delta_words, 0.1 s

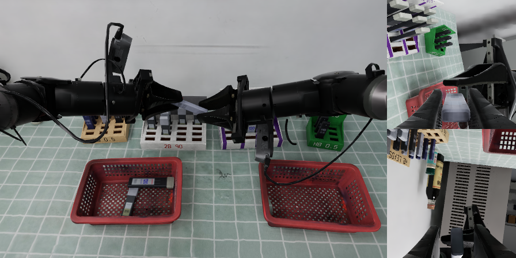R 17 348 372, -91 35 21, -17 16 -97, 24. L -44 323 380, 89 32 33, 40 -89 -22, 17. Camera 553, -1 73 68, 100 2 0

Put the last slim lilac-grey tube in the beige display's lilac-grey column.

R right 25 up 4 near 11 tipaway 3 ccw 2 tipright 3 open 2 L left 1 away 2 tipaway 0 close 17
